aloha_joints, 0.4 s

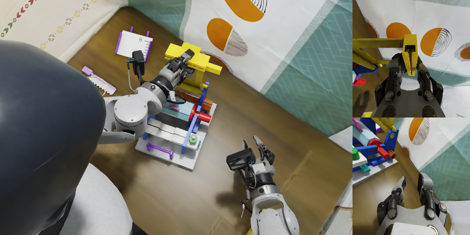R joints -52 -18 19 -98 -58 3 -23, 454 -232 151, 73 64 -23, 66 -59 47, 31. L joints 59 -79 -37 -106 -38 22 61, 520 27 279, 98 -4 -22, 22 4 97, 22. Camera 113 -203 1105, 28 19 -94, 55 -83 0
[1.032, -1.377, -0.646, -1.847, -0.672, 0.384, 1.058, 0.18, -0.904, -0.307, 0.330, -1.711, -1.021, 0.054, -0.400, 0.26]

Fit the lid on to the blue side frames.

[1.013, -1.401, -0.700, -1.841, -0.750, 0.453, 1.057, 0.00, -0.904, -0.307, 0.330, -1.711, -1.021, 0.054, -0.400, 0.26]
